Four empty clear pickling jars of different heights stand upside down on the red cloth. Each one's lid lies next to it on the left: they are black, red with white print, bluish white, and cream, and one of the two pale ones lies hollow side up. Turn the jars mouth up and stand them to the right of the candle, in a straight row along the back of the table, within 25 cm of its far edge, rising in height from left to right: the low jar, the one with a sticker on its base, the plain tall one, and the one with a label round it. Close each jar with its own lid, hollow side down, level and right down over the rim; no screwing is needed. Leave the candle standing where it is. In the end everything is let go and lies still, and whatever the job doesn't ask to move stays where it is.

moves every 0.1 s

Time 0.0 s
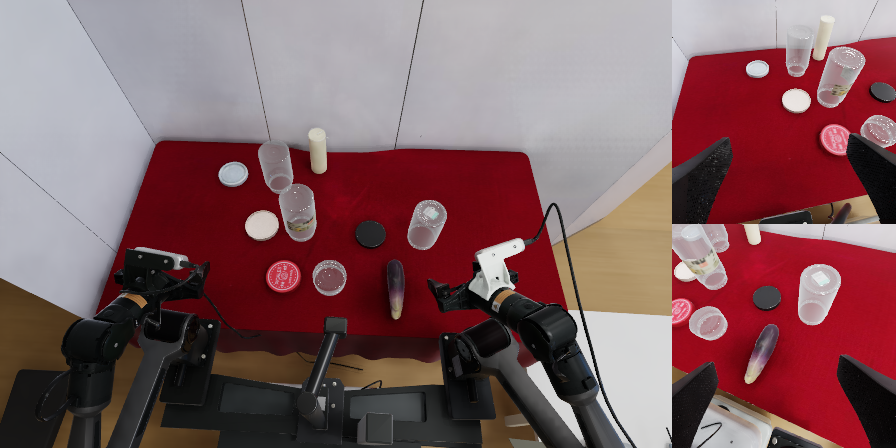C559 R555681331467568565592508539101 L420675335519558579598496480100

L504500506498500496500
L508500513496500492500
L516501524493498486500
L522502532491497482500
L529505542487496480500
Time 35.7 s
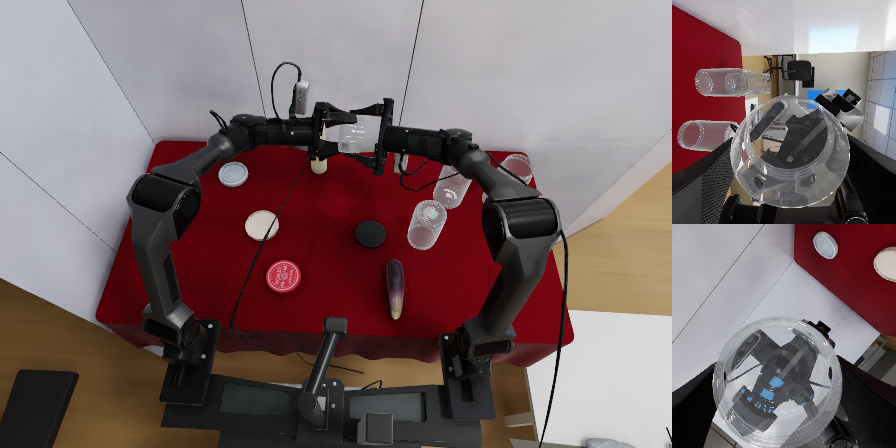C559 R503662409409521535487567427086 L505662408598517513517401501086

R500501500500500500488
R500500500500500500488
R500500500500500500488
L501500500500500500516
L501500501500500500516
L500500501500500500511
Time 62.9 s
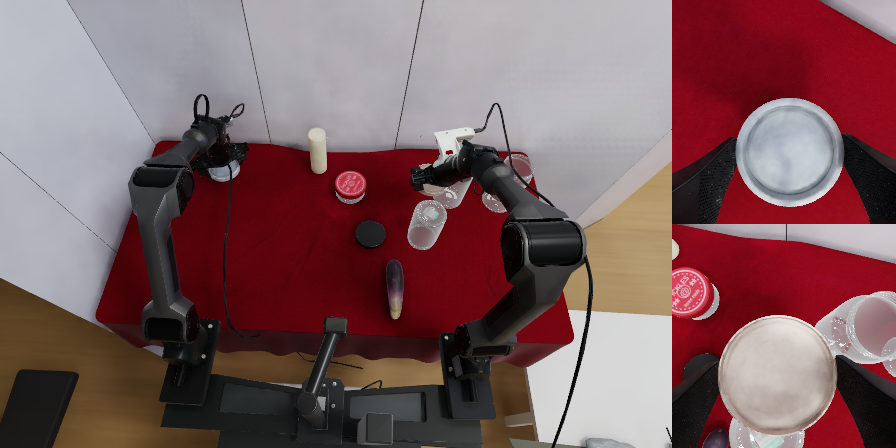C559 R555697404483588545597505526093 L413725432488596524589500546088

R580488499509511499490
R580489498509511499490
R580491497510511499490
R580493496510512499490
R577495496510512499490
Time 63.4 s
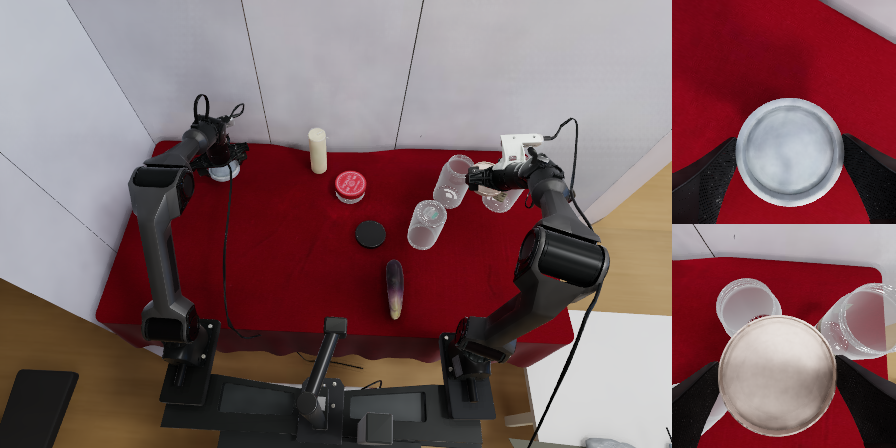C559 R593693401494581558600502507093 L413725432488596524589500546088

R575496495511511498490
R562501499509509498490
R550507504507507499490
R528512511504504500490
R512512519503501499490
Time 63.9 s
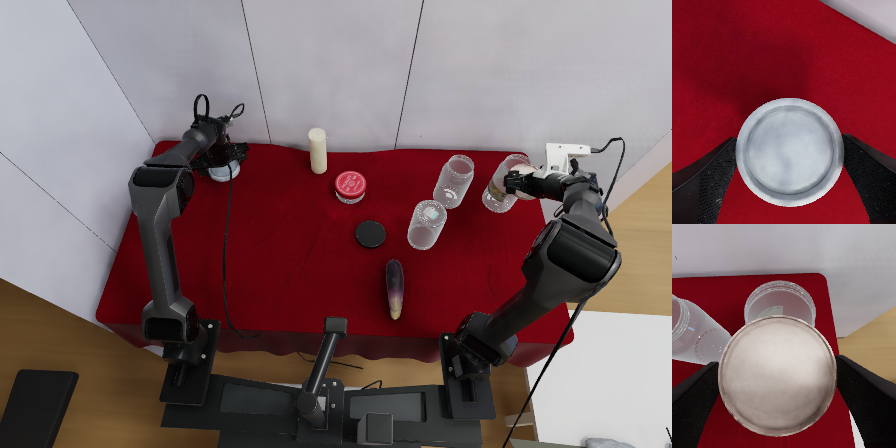C559 R614695401502575566600501496093 L413725432488596524589500546088

R504507515
R500503510
R499499505
R499499504
R499499504
R499499503
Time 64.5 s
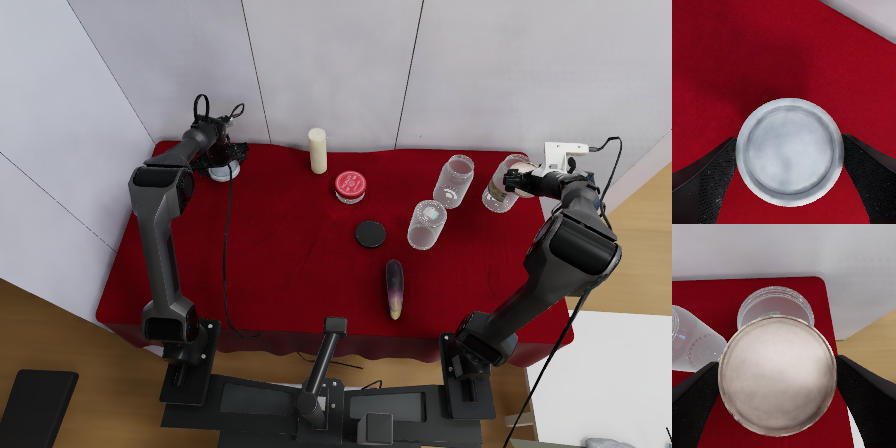C559 R615696404503574567600500496093 L413725432488596524589500546088

R499499503
hold
hold
hold
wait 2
R500500509
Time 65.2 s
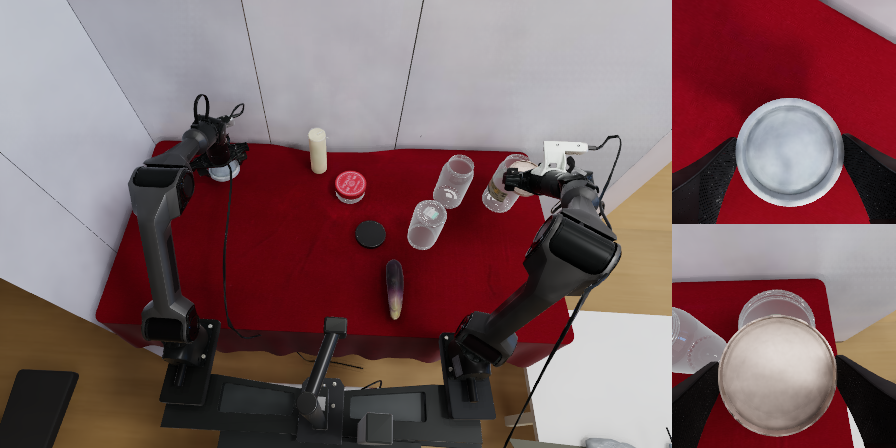C559 R615696405503574567600500496093 L413725432488596524589500546088

R500501518
R500501524
R500501525
R500500523
R501500522
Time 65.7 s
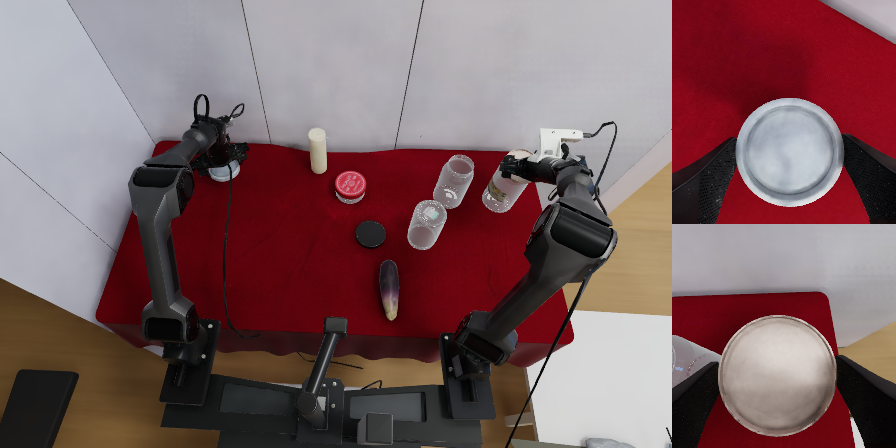C559 R615696415502574568600500496093 L413725432488596524589500546088

R501501515497500500490
R501503509494500500490
R499504503491500500490
R498506500489500500490
R498506498489500500490
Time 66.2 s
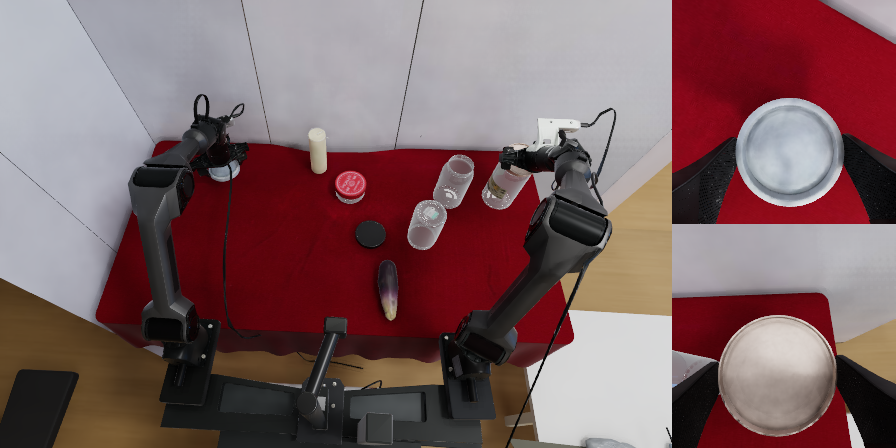C559 R616696419503578562600500495093 L413725432488596524589500546088

R499506498489500501490
R499506498489500501490
R499506498489500500490
R499506496490500500490
R500506495490500500490
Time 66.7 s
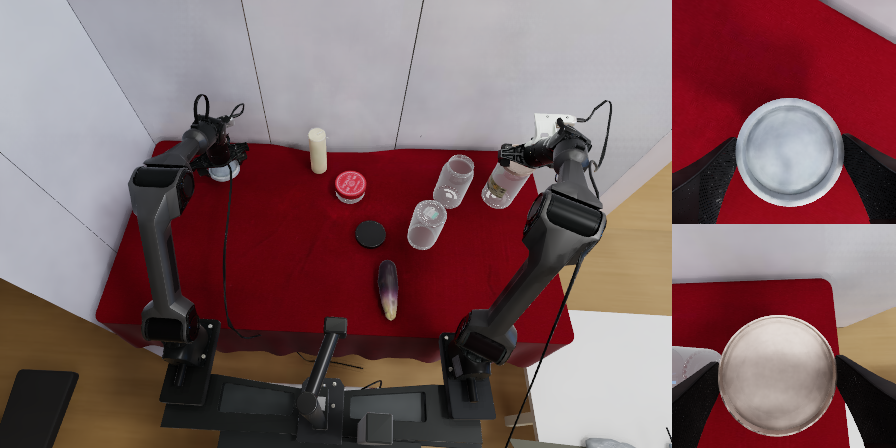C559 R616698420503585553600500495093 L413725432488596524589500546088

R501505494493500500490
R502505493495500500490
R502504494497500500490
R501503494
R501503494
R501504494
R501504494
R501503494
R501503495
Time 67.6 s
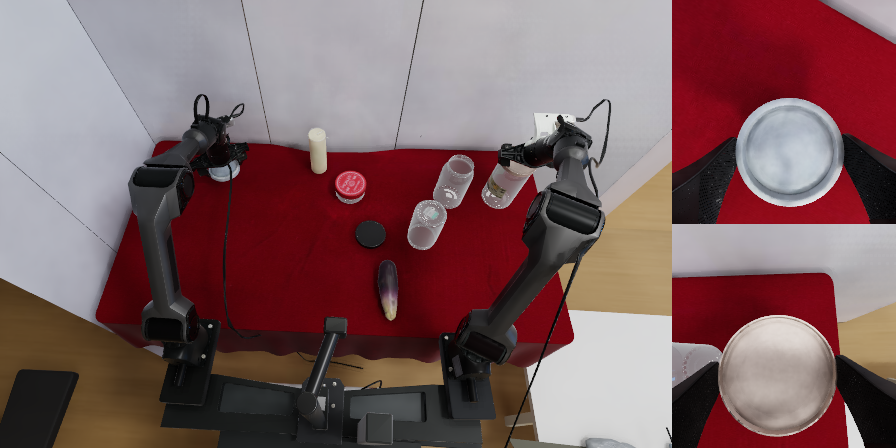C559 R616698420502587549600500495093 L413725432488596524589500546088

R501503495
R500503496
R500503497
R500502498
R499502498
R499502498
R499502499
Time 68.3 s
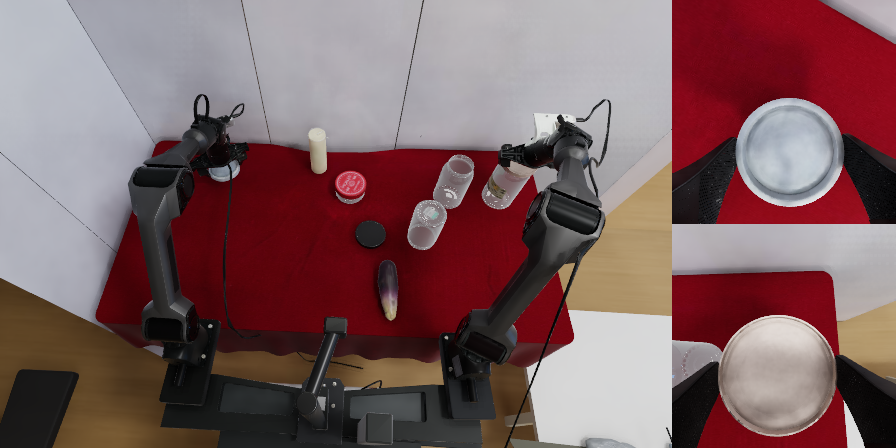C559 R616698419502587549600500495093 L413725432488596524589500546088

R500502499
R500502499
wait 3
R499501500500500500514
R500501500500500500507
R500501499500500500505
R501497503
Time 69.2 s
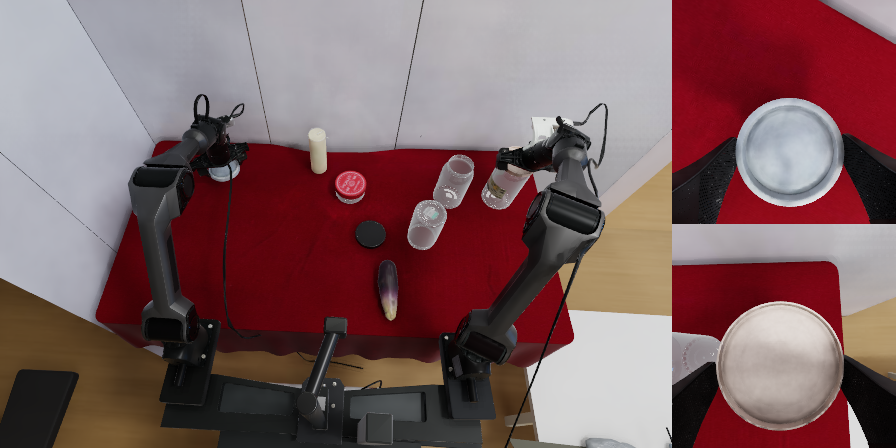C559 R615701418501589546600501496098 L413725432488596524589500546088

R502494505
R502494505
R502485502 L507497499500500497490
R502476499 L513494498499499494490
R488465497502501504500 L523489496498497489490
R474456495503501508500 L530485495498496485490
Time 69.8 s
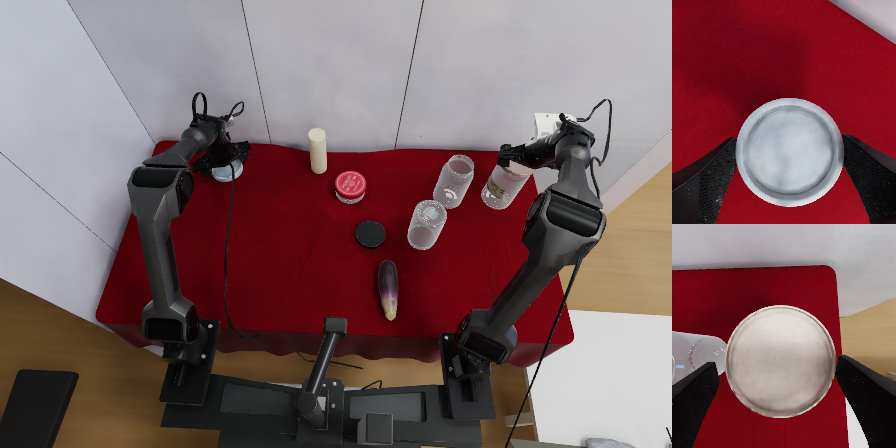C559 R614695417500588547600502495098 L417724431494597522587494549088

R454452494503501516500 L541479495498495480490
R437451495503501522500 L548475495498495476490
R424453497502501526500 L552472494498494473490
R420455497501500528500 L554471494498493471490
R418458497500500529500 L554470495497493470490
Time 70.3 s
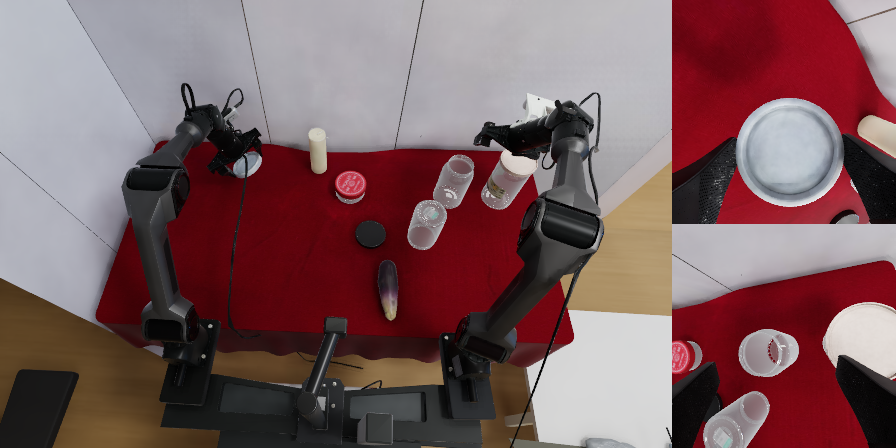C559 R593680416479585549596528493098 L433715428521596519577471557088

R417460498499499530500 L555469495497493469490
R415464499498498530500 L555468495496493469490
R415467499497497531500 L555467496496493469490
R414473500495496531500 L554467495494493469490
R414478500493495532500 L555467494494493469490
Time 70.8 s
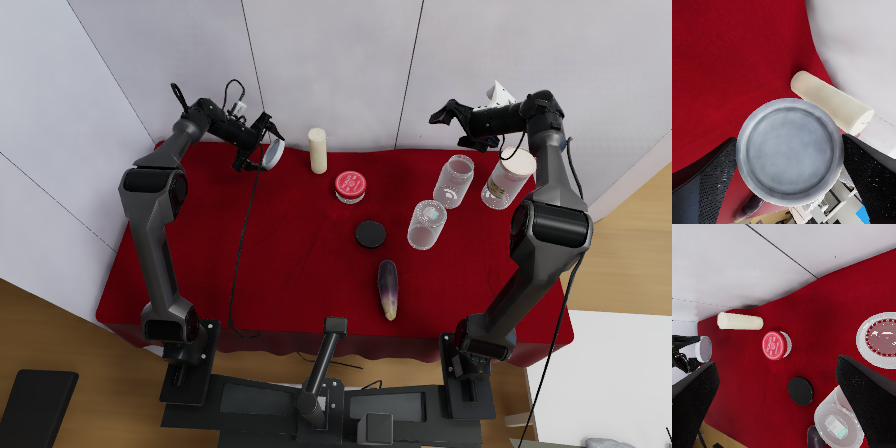C559 R557668417444569546575566492098 L455702427559578520549446568088

R415489502491493532500 L555467493493494468490
R416496503489492532500 L555466494492494468490
R418503505489491532500 L554465495492494469490
R420506506489491532500 L553464496492494469490
R423508506490492532500 L551466496492494470490
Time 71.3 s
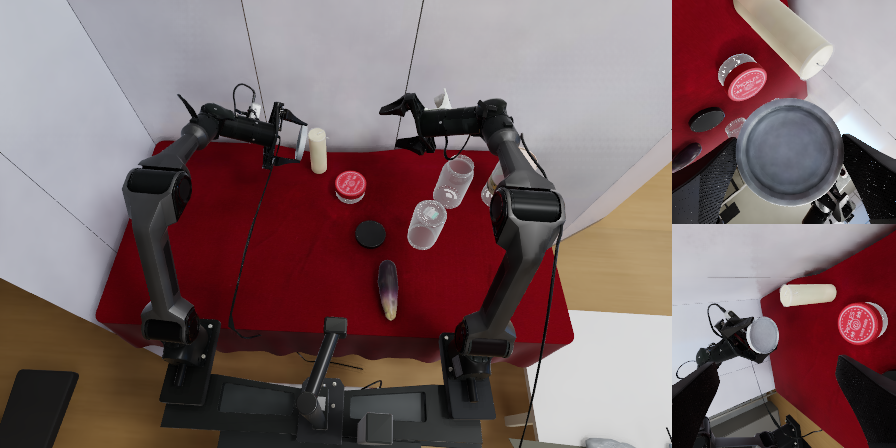C559 R528670421418547534545588486098 L473690425582553520520440577088

R425507506491492531500 L548466498493494472490
R434503504494494527500 L540470499494495476490
R441499503497495522500 L534474501496496480490
R454495501500497514500 L526481502497496485490
R464492501502498508500 L520487502498497488490
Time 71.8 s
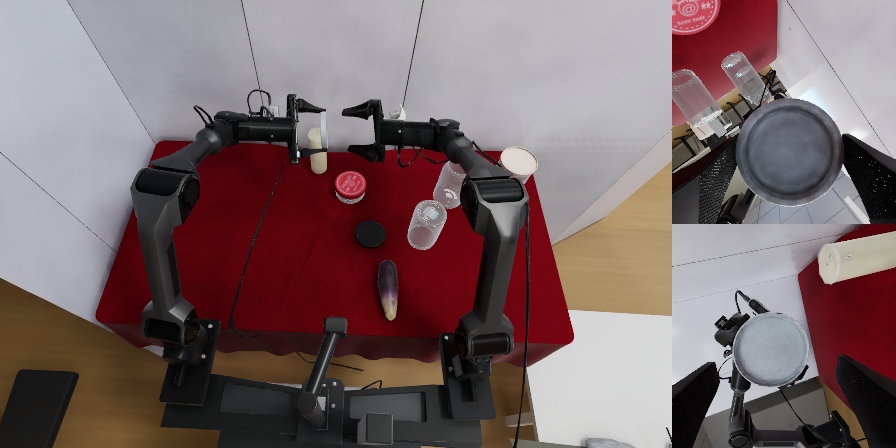C559 R501675424405520524515596478098 L490677424594525523494445583088

R479492501503499504500 L512495502498498493490
R490493502503500502500 L507500501498499496490
R496493502502500502500 L504503501
R497493502 L503505500
R497493501 L503505500
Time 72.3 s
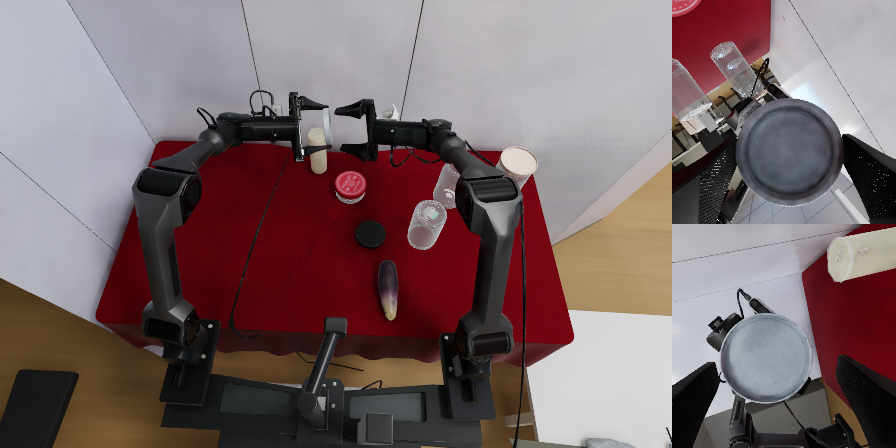C559 R497675424405518524513597479098 L491675425595521525491446583088

R497494500 L503505500
R497495500 L503505500
R498496499 L502503500
R498498499
hold
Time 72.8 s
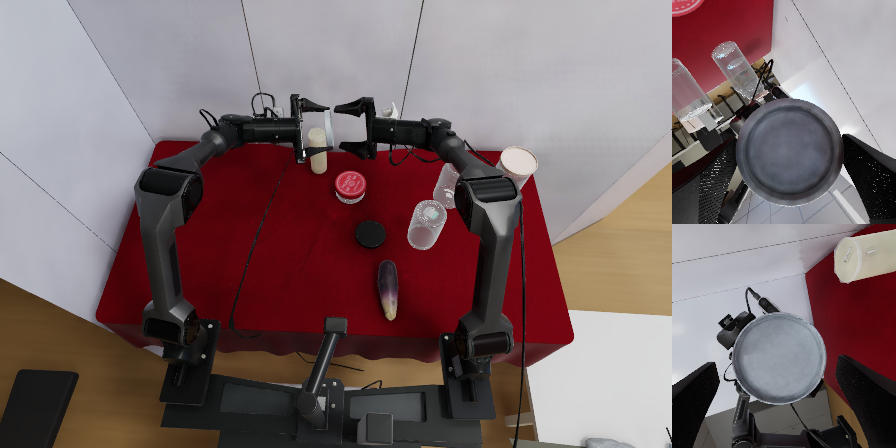C559 R497674424405517525512597480098 L492676425595521524490447584088

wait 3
R497501500499500500500
R494503500497500501500
R490503500497500501500
R488503501497500501500
R488502502
R489503503
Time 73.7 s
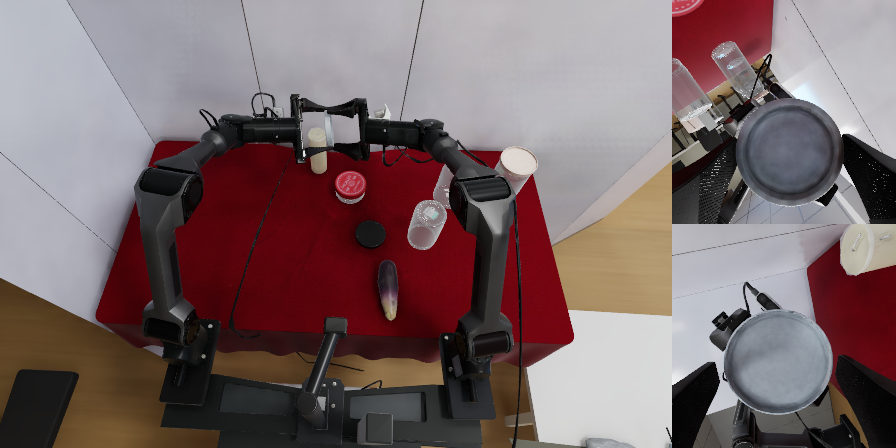C559 R492674424404516522511597479098 L492676425595521524490447584088

R492503503
R493502503
R496502503
R499501503
R500501503
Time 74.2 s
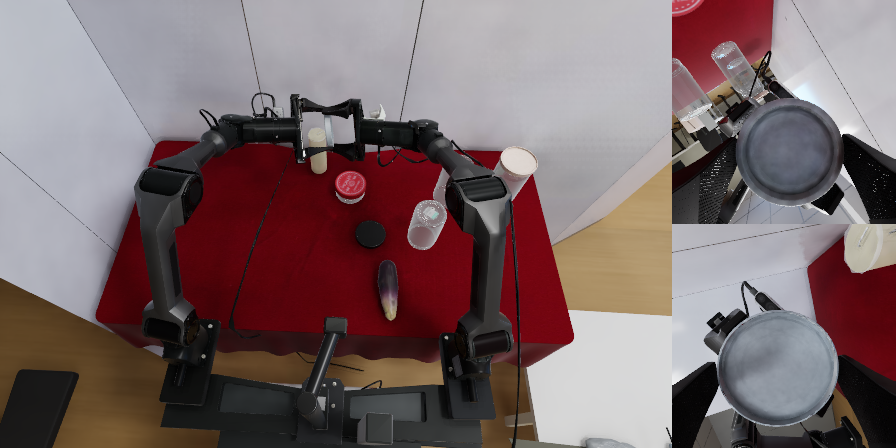C559 R490675424404516522511597479098 L492676425595521524490447584088

R501501503
R501501503
R501501503
R501501503
hold
hold
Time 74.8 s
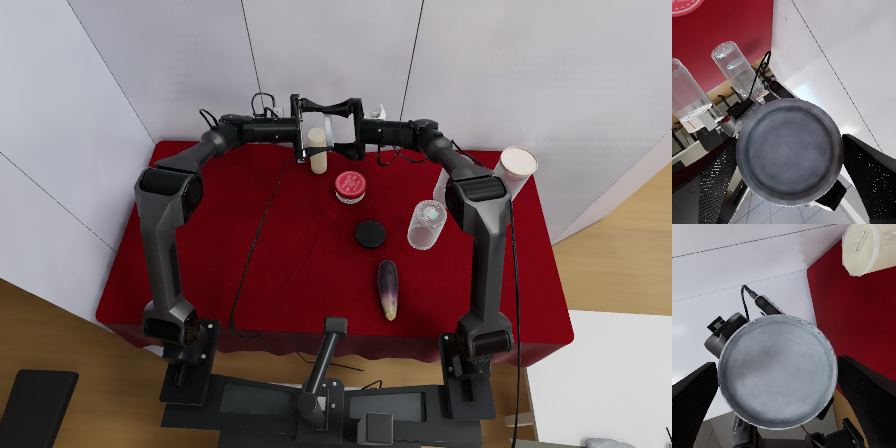C559 R490675425404516524511597478098 L492676425595521524490447584088

hold
hold
R500500500500500500477
R500500500500500500477
R500500500500500500487
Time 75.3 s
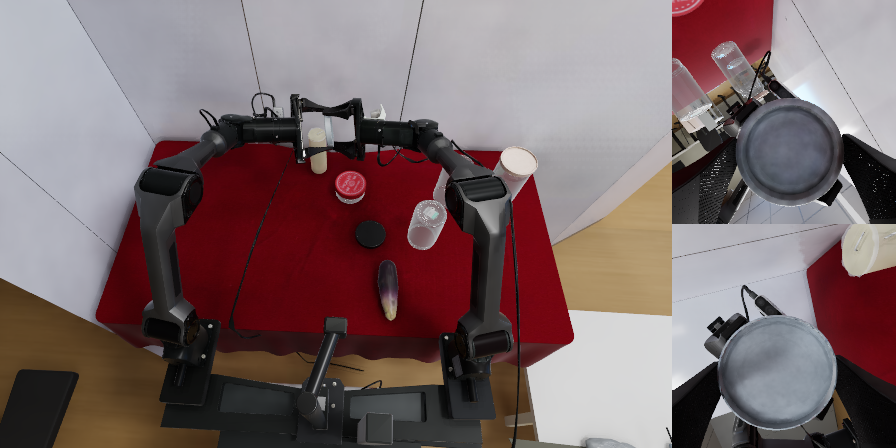C559 R490675425404516524511597478089 L492676425595521524490447584088

R500500500500500500487
R500500500500500500487
L500500500501500500514
L500500500500500500513
L500500500500500500509
hold
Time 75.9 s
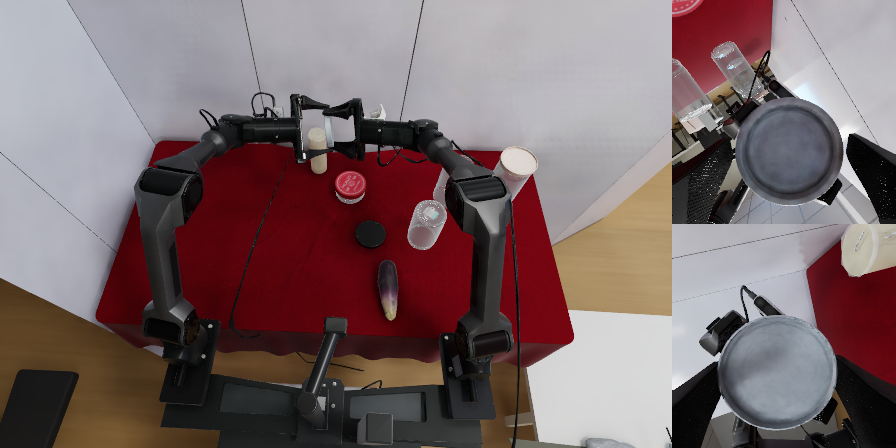C559 R490675425404516524511597477089 L492676425595521524490446584099

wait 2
R508500502500500499490 L491500498500500501500
R516501504500501498490 L482500497501500501500
R526503505501501493490 L485500495507505506500
R533503505503501489490 L492499492515510510500
R541504502503502483490 L503500486522516516500
R546503499504503479490 L512501481526520520500
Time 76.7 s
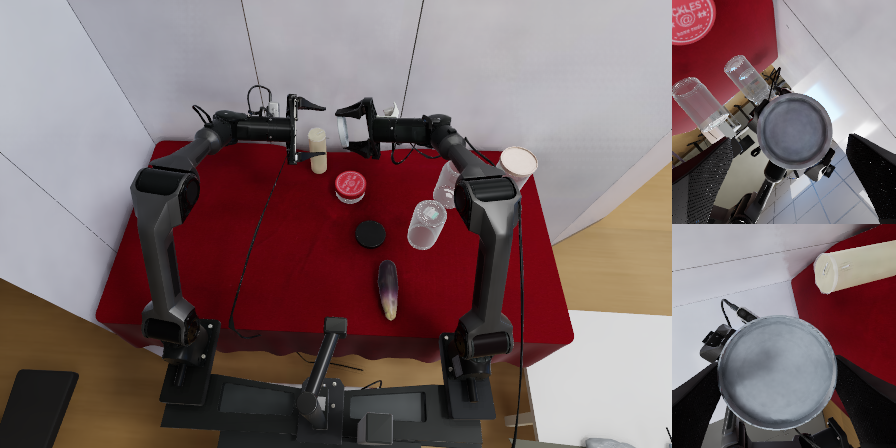C559 R500677427408528526522595478089 L489678423594528520504435576099

R551507494504504475490 L521504476527522523500
R554514491504505472490 L526506473527522524500
R556519487504505471490 L530507470528522524500
R557521486504505470490 L532507471529521523500
R558520484505504470490 L534507472530520523500
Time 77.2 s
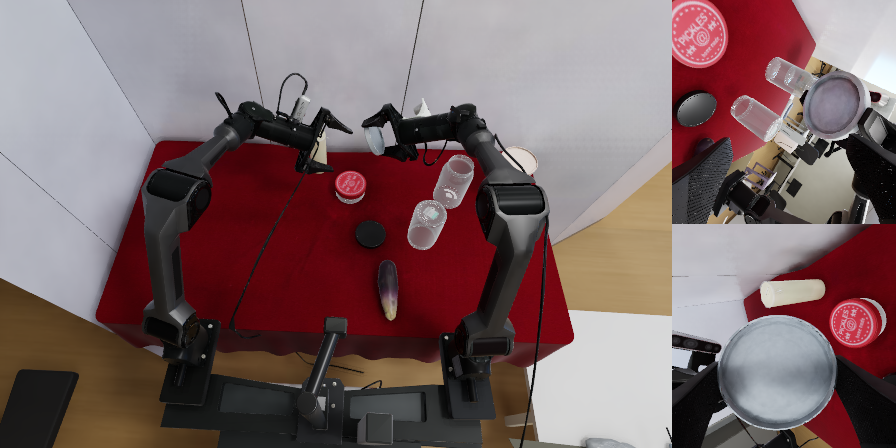C559 R520681421425558532554582481089 L501682410586551504545421541099

R558520484505504470490 L535508473531520522500
R559519484506504470490 L536508473531520522500
R560519484506503470490 L536508474532520521500
R561518485507503470490 L536508474532520520500
R561518485507503470490 L537507475533520519500
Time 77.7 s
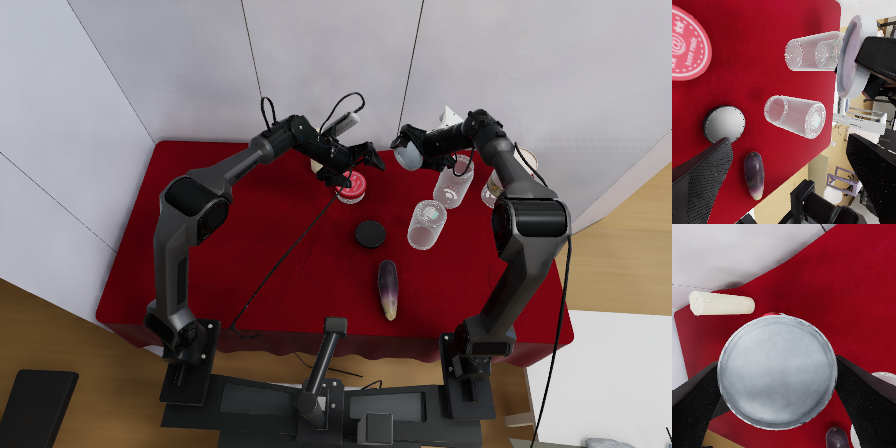C559 R540687415451578538580558483089 L515688398571570504570429497099

R561517486508502470490 L537506475533520517500
R561516486508502470490 L537506476533520516500
R561515487508502470490 L537505477533521515500
R561515488508502471490 L537506477533521515500
R556513490508501473490 L536509479533521514500
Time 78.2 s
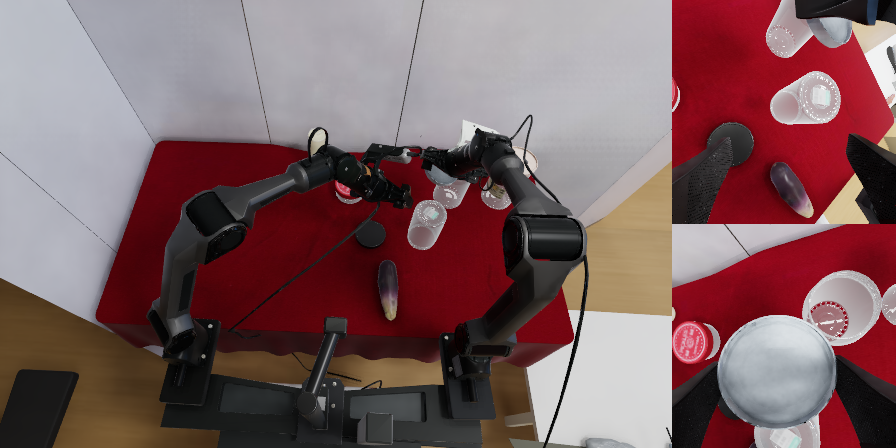C559 R564694407488588546597521484089 L531693383556581517573461444099

R551511492508500476490 L535510480532520513500
R539511500506500482490 L530509483528518511500
R529511508505500487490 L526507486524515510500
R518510513503500492490 L519504492519511507500
R511513513501500495490 L515502496515508505500
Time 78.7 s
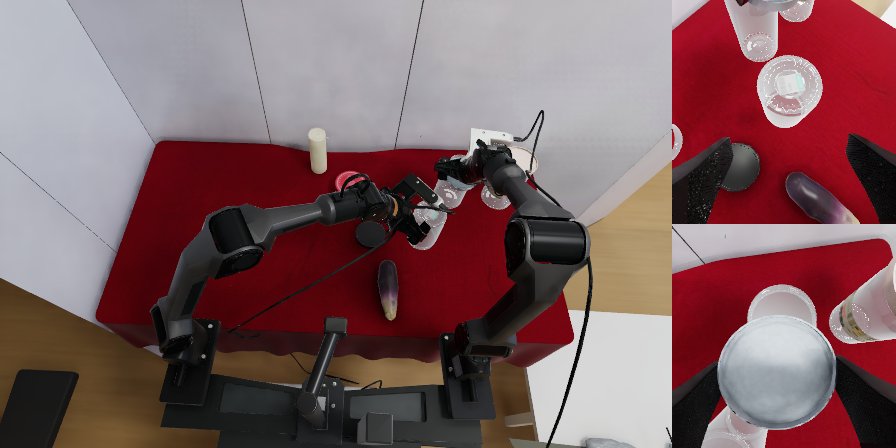C559 R576699408506586550599502485089 L541699374549581531559494420099

R507509509 L510498501510504502500
R505503507 L506496504506502500500
R505499505 L504494505504500498500
R504498504 L504494505503500498500
R504499503 L504494504502500498500
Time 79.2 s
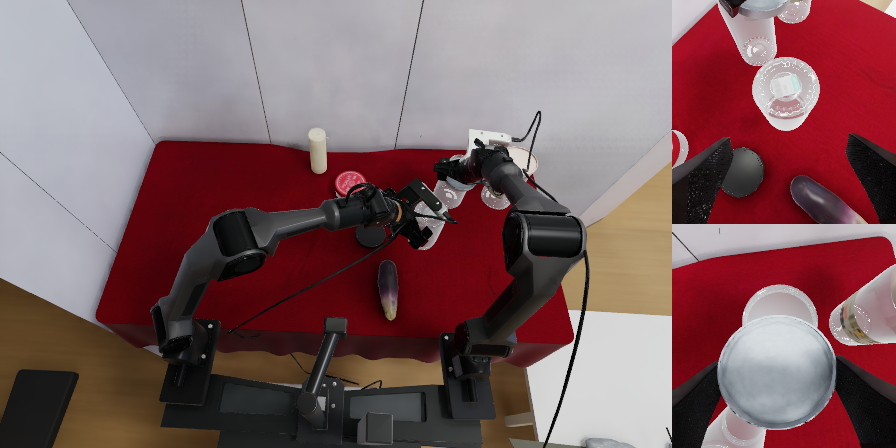C559 R577701409507587549599501485089 L542699373549581534557500418099

R504499503 L503494504
R504499503 L503495503
R502500502 L502497502
L501498502
hold
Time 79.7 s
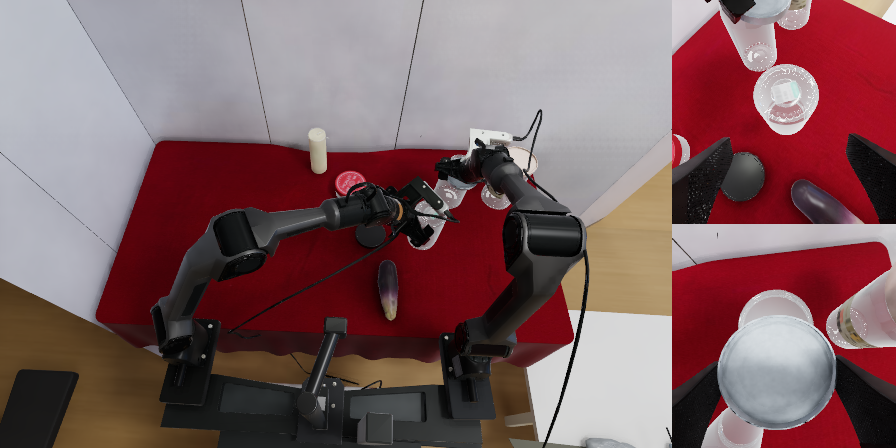C559 R578701410508586550599500485089 L543698374550580535557500418099

hold
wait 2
R501501508
R502503516501500500490
R502503520
R502501521
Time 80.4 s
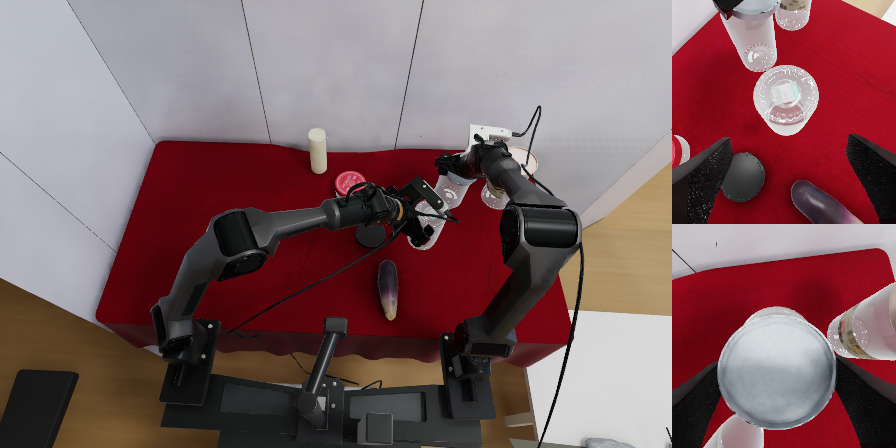C559 R579701415508585551599500485089 L543698374550579535557500418099

R502500520
R502500517
R501502509496500501490
R500504503492500502490
R500505499490500502490
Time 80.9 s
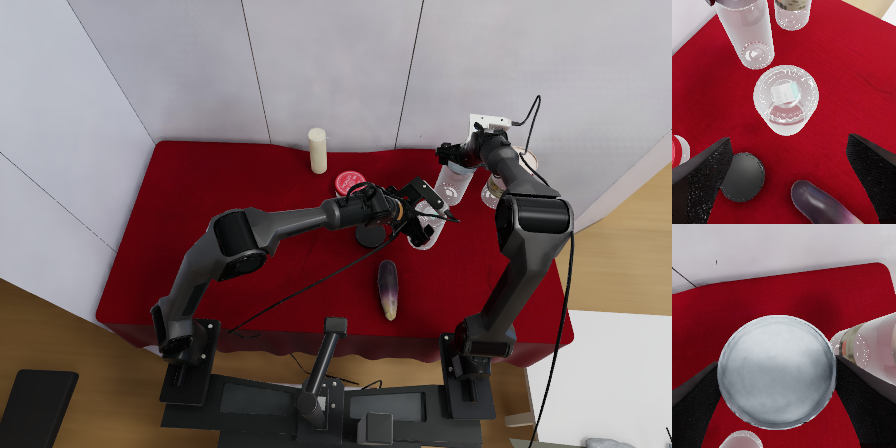C559 R580701422508586550599500485089 L543698374550579535557500418099

R500505498489500502490
R499506497489500501490
R499506496489499501490
R498506496489499502490
R498506495489499502490
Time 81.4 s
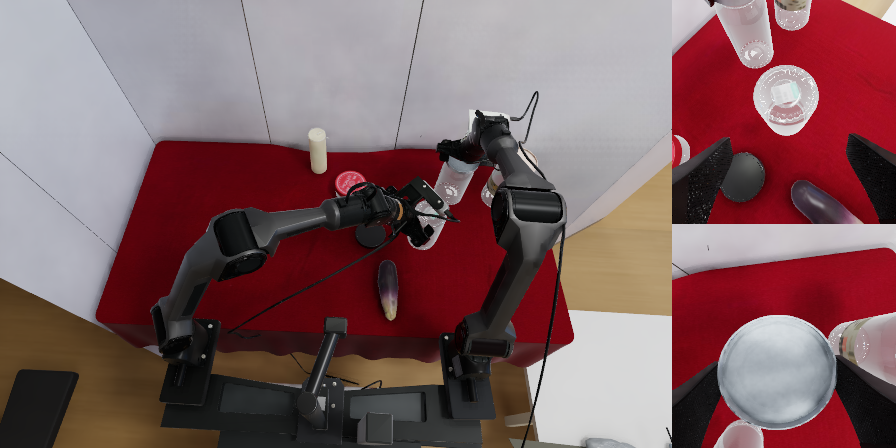C559 R580702423507592539599499485089 L543698374550579535557500418099

R498506493489500502490
R498507491489500502490
R497506490491499502490
R497505490494499501490
R497505491496499501490
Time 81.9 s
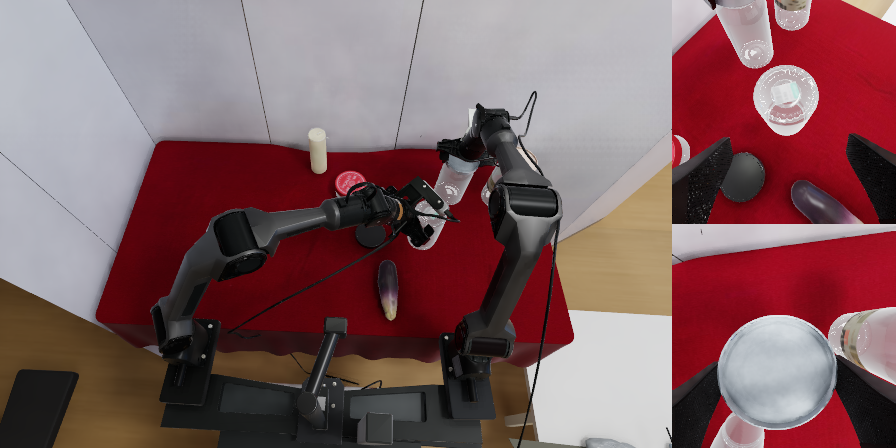C559 R580703422505595532599500485089 L543698374550579535557500418099

R497505492497499501490
R497505492497500501490
R497505492496500501490
R497505492497500501490
R497504492497500501490
R498504493497500501490
R498504494497500501490
R499504495
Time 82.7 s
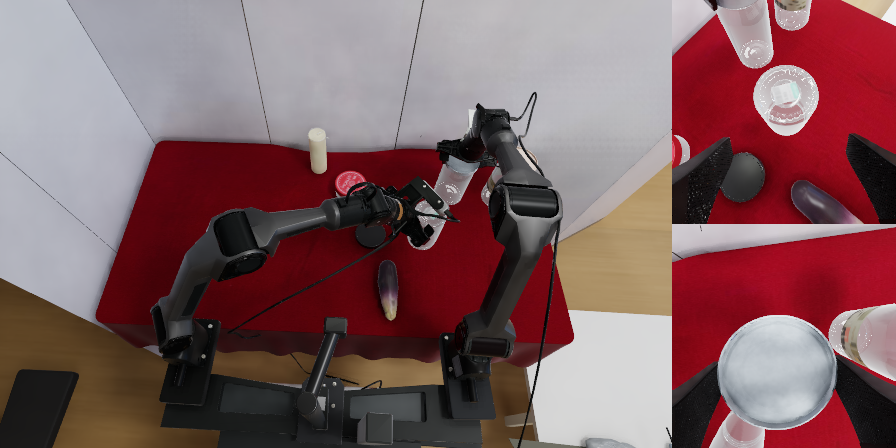C559 R580703421505595531599500485089 L543698374550579535557500418099

R499504496
R499503497
R499503498
R500503498
R500502498
R500502499
R500502499
R500502499
R500502499
R500502499
R500502499
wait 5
R499501499499500500514
R499501499499500500512
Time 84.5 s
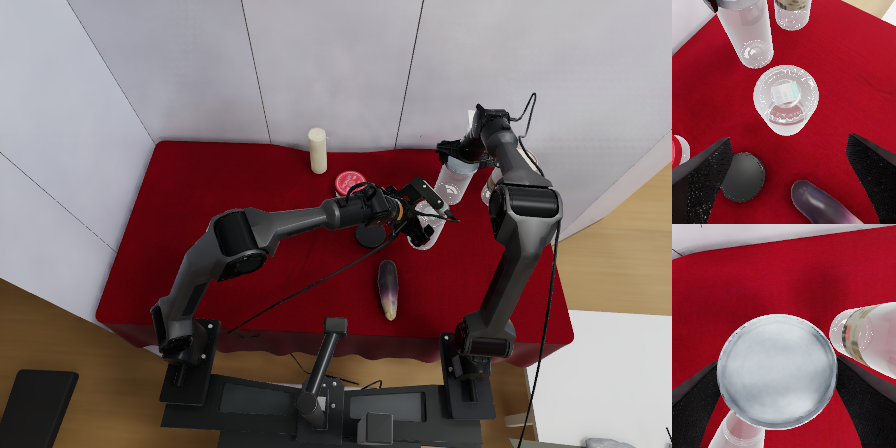C559 R580703421505595531599500485090 L543698374550579535557500418099

R500501500500500500509
R501492507504500500500
R502486511506500499500
R501486511506500499500
R500479509506500500500 L504501501501499499500
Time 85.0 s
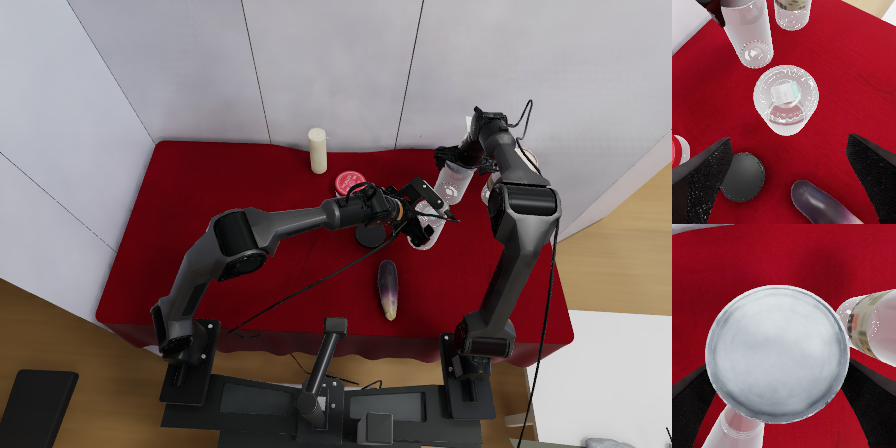C559 R579706418504597526599500485099 L543698374550579535557500418099

R499474505505500500500 L509501503
R499466499504504500500 L515503508501497498500
R499461494503508499500 L520503510501497497500
R498458490503512499500 L519505512501497498500
R497458489504513499500 L516507512501497499500
